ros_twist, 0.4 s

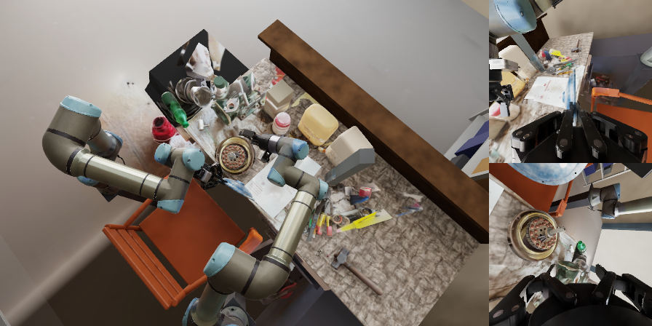R 628 85 243, -20 77 -61, -32 54 78, 88. L 407 3 258, 32 -58 -75, -95 -25 -21, 7. Camera 319 -220 1381, 19 19 -96, 72 -70 0

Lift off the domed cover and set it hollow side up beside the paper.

right_twist: {linear: {x: -0.017, y: 0.006, z: -0.009}, angular: {x: -0.19, y: -0.13, z: 0.15}}
right_gripper: {position: 0.088}
left_twist: {linear: {x: 0.008, y: -0.035, z: -0.027}, angular: {x: -0.15, y: 0.48, z: 0.50}}
left_gripper: {position: 0.000}
